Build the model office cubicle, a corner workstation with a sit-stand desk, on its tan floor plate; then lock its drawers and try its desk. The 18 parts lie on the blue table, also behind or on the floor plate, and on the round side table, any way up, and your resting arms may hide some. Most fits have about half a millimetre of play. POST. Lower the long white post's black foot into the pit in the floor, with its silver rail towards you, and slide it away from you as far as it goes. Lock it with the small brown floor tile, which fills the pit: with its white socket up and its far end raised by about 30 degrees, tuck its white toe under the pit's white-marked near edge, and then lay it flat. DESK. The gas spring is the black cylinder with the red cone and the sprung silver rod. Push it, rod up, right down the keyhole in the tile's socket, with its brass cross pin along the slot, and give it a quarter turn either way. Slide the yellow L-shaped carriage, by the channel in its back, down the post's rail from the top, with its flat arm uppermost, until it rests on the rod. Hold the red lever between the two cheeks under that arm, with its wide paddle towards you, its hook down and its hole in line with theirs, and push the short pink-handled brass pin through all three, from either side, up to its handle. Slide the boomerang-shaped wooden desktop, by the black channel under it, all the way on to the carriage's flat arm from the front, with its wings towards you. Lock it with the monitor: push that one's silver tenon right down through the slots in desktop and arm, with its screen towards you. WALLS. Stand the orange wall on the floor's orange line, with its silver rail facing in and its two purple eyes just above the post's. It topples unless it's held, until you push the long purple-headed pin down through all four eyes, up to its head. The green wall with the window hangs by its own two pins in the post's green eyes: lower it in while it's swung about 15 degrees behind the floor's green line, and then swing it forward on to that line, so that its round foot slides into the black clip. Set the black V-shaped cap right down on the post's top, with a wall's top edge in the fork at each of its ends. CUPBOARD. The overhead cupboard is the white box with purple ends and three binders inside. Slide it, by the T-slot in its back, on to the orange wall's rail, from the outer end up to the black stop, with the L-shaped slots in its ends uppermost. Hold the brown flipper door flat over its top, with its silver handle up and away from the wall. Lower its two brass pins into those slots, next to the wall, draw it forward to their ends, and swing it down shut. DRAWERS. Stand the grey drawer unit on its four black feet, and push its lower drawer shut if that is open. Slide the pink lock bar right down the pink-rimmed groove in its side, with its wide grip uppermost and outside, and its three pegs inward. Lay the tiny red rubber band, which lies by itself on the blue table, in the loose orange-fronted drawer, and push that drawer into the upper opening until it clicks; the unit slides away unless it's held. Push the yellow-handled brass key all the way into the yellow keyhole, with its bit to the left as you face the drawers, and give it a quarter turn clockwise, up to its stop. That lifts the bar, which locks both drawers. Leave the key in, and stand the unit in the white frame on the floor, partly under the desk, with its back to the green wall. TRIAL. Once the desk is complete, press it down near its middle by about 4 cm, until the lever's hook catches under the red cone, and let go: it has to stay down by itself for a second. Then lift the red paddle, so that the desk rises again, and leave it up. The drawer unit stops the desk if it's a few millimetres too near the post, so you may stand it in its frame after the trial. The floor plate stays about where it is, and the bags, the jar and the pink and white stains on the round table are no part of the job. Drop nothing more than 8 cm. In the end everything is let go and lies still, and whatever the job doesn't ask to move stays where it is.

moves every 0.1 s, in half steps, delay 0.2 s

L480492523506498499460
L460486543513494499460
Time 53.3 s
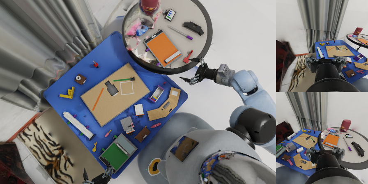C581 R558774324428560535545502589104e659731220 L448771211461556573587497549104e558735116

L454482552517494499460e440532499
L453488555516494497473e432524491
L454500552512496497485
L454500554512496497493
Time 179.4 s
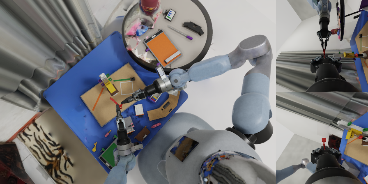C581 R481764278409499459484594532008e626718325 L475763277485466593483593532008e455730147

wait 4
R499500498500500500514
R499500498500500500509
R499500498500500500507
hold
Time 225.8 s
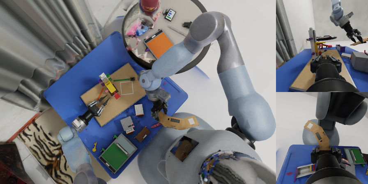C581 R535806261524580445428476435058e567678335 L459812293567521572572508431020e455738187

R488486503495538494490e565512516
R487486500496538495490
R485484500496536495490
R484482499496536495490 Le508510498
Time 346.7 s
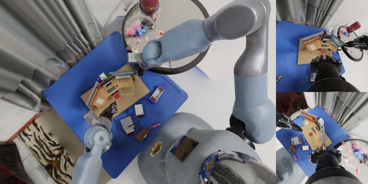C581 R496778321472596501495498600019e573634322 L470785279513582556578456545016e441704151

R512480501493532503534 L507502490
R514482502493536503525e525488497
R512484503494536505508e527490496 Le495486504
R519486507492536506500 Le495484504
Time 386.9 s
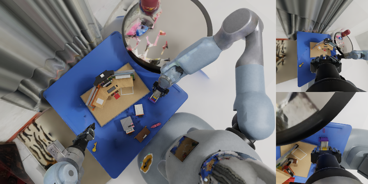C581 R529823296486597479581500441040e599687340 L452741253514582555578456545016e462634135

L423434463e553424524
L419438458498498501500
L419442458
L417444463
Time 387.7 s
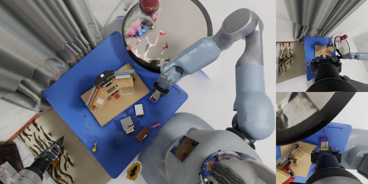C581 R529823296486597479581500441040e599687339 L426715239516581556577454544016e477614146

L481504520497498503500
L505514524
L507512521
L506510517
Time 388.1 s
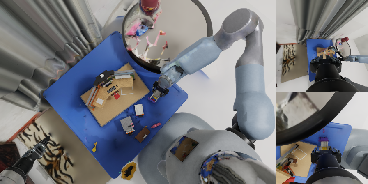C581 R529823296485597479581500441040e599687339 L417711241514582556577455546016e476611156

L506508513
L505508511501502502500
L503508512
L506508513
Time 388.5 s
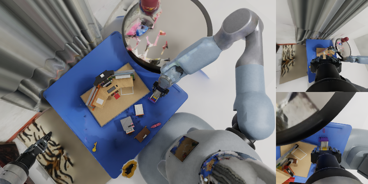C581 R529823296485597479581500441040e599687339 L418712244514582556577456545016e476611158

L505506511
L503504505
L501504502
hold
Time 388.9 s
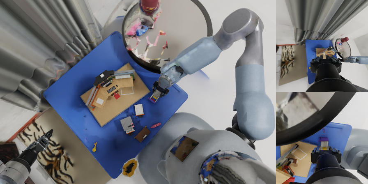C581 R529823296485597479581500441040e599687339 L418713246514582556578456545016e475611159

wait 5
R502470499
R502440499
R504446476490510498490
R512470455478520495490
R521484444472524493490
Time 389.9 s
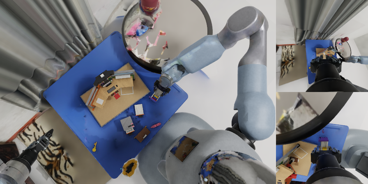C581 R530817296486597479580498440040e602684339 L419713246514582556578456545016e475611159

R516486444474526492490
R513484441473526490490
R508482441473524490490
R505478443473524490490
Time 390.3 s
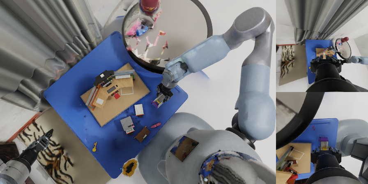C581 R534814287487593466569484429040e608685339 L419713246514582556578456545016e475611159

R502476442473526490490
R497474442473524488490
R495474441473524488490e496502500
R489472443474524488490e490502502
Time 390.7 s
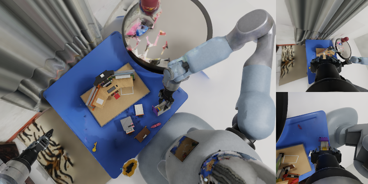C581 R535810276486586451552465423040e611688338 L419713246514582556578456545016e475611159

R489470443474522488490
R486466440474522486490
R484466441474522486490
R480464441474522486490
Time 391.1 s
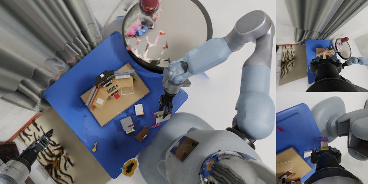C581 R534805264483577438534445423040e611690338 L419713246514582556578456545016e475611159

R480462441474522486490
R475460441473520484490e474502505
R473460442473520484490e469500505
R470460450475520485490
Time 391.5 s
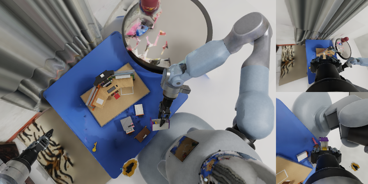C581 R530797251479564426511426433040e610693338 L419713246514582556578456545016e475611159

R471460452473520484490
R469456446470518483490
R466458450472518482490
R463458453475518483490e466506502
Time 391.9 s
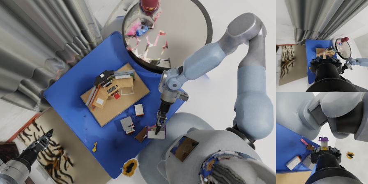C581 R524790243475553419494416446040e606694338 L419713246514582556578456545016e475611159

R464456455473516484490e466504502
R465456457472516482490
R461456458471518480490
R460456461472516482490
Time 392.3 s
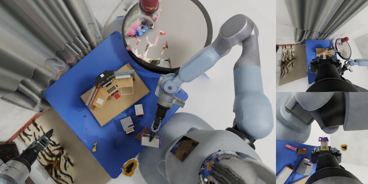C581 R516781232469538413473409469040e599697338 L419713246514582556578456545016e475611159

R457456463472516482490
R456458465472514482490
R456458467472514482490
R455458470471514480490
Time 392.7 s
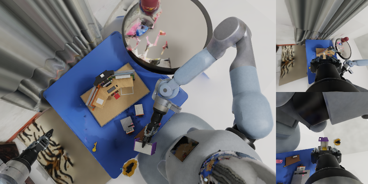C581 R508773225462525411457410493040e594701338 L419713246514582556578456545016e475611159

R456458472471514480490
R455458474470512483490
R453458475470512483490
R451460480469514481490
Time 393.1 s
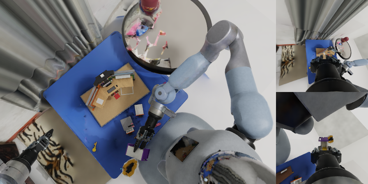C581 R498765220455512412445418517040e588705337 L419713246514582556578456545016e475611159

R452460482469512481490
R453462484469512481490
R451462485470512483490e486536484
R453464489468512484490e492542484
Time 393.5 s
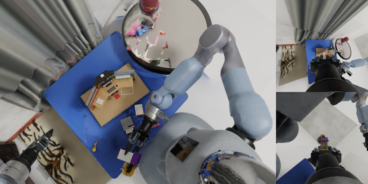C581 R488758217447500415437433539040e582709335 L419713246514582556578456545016e475611159

R452464491467512482490
R453468493467510482490
R454468495468510484490
R453474499467510482490e499546478
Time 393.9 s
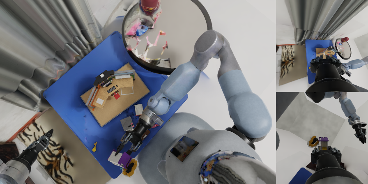C581 R479753215439491421434451557040e580715332 L419713246514582556578456545016e475611159

R454474501466510483490e506552475
R452476506467512485490
R455476507467510485490
R455480512467510485490e507548472
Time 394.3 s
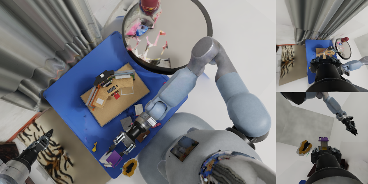C581 R469748216430482431434478572040e579725327 L419713246514582556578456545016e475611159

R457484511467510485490e517558466
R457488516466510483490
R457488517467510485490
R459490521467510486490e517552459
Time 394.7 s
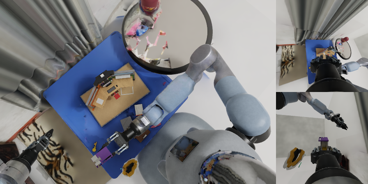C581 R460746218423475442439505579040e579734322 L419713246514582556578456545016e475611159

R461494520465510485490e527560453
R462500526464512484490
R463500526465510485490
R466504527466510487490e521548451
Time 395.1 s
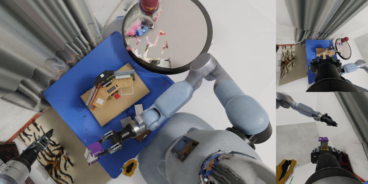C581 R451746223415472454447531579040e582743314 L419713246514582556578456545016e475611159

R467508528466510487490e528554441
R471514533465512485490
R471514533465512485490
R473516532466512487490e521538444
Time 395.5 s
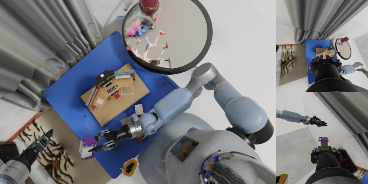C581 R445748229410472468457555572040e585752305 L419713246514582556578456545016e475611159

R476520533466510487490e526542437
R480528538463512486490
R481528540464512488490
R485530535464512488490
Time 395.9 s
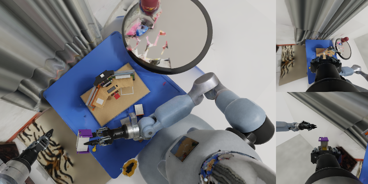C581 R440753234405476480468573560040e588758296 L419713246514582556578456545016e475611159

R486534537466512487490e521526444
R490538535466512489490e523526441
R493542538464514488490
R496544535468512488490
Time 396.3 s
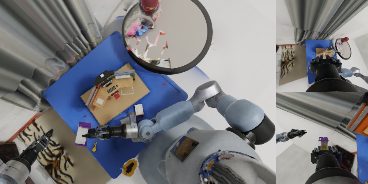C581 R437762243402483495482590539040e592763286 L419713246514582556578456545016e475611159

R498534529473510490490
R500528524477508493490
R499520518482506495490
R500516513486506498490
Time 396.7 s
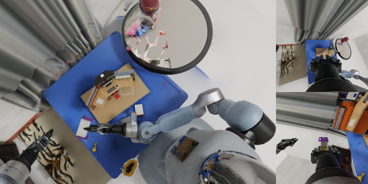C581 R437771249401491506493598520040e595766278 L419713246514582556578456545016e475611159

R499510512488504499490
R500508509490504498490
R500504509493504499490
R499502507493502499490
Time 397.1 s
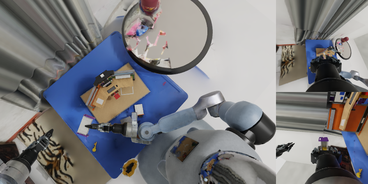C581 R437776252401495510496599511040e596767275 L419713246514582556578456545016e475611159

R499504507493502499490
R500502509493502499490
R498502505493502499490
R497496503
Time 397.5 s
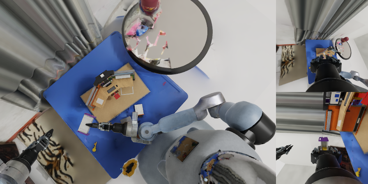C581 R438778253401497512498600507040e597767274 L419713246514582556578456545016e475611159

R496492502
R496492502
R496492502
R496492502
R498494501
R498494501
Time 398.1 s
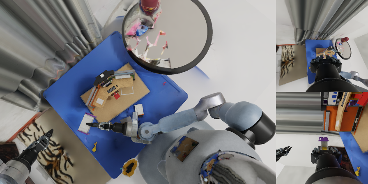C581 R438779254401498512499600504040e597767273 L419713246514582556578456545016e475611159

R498496501
R498496501
R500496500
R500496500
R498496501
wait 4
R501504511497502499490
R500510520
R500514520497502499490
R502516519
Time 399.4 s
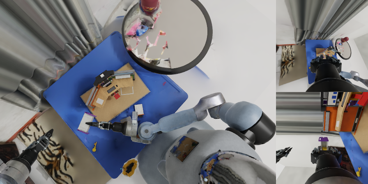C581 R437778255401498513499600503040e597767274 L419713246514582556578456545016e475611159

R502512514497500499490
R502512514
R501510513499502498490
R501510513
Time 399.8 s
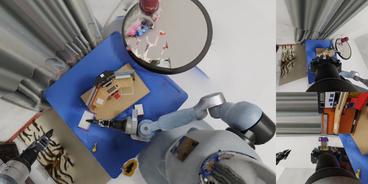C581 R437780258401499513499600501040e597767274 L419713246514582556578456545016e475611159

R501508513e497496517
R502508510499500498490e498496519
R503504505
hold
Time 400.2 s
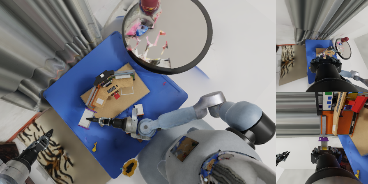C581 R437782260401500514500600500040e597767275 L419713246514582556578456545016e475611159

hold
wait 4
R504502500501502502490
R507502501
R508506503
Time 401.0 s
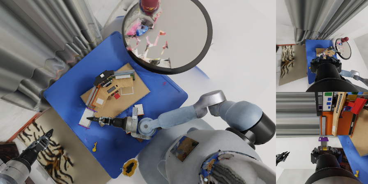C581 R438782261401500514500600500040e598766276 L419713246514582556578456545016e475611159

R506502508
R505500506
R501500502
hold
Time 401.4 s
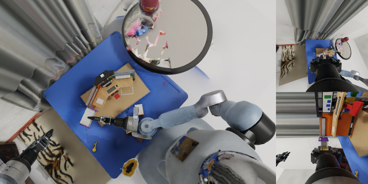C581 R439782262401500515500600501040e598766277 L419713246514582556578456545016e475611159

hold
R502502504
R503502507
R505502511
R508502512
R505500506
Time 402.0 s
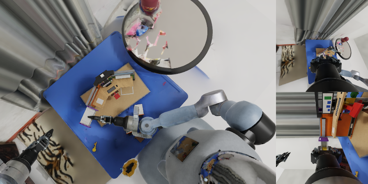C581 R439782262401499515499600500040e599766277 L419713246514582556578456545016e475611159

R503500507
R504500509
R504500509
R503500505
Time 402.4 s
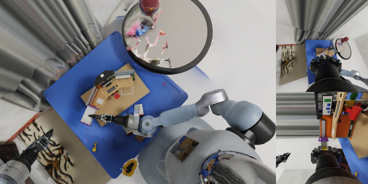C581 R440782264401499515499600500040e600766278 L419713246514582556578456545016e475611159

hold
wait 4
R503498501498498501490
R508498518
R512500532
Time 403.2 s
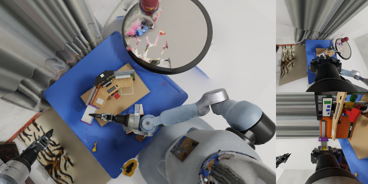C581 R440782265401499514499600500040e601766278 L419713246514582556578456545016e475611159

R512500532
R506500517
R504500514
R506500513
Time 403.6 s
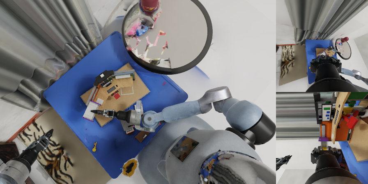C581 R442782269401499514499600500040e603765281 L419713246514582556578456545016e475611159

R506500517
R505500515
R504500514
R504500514
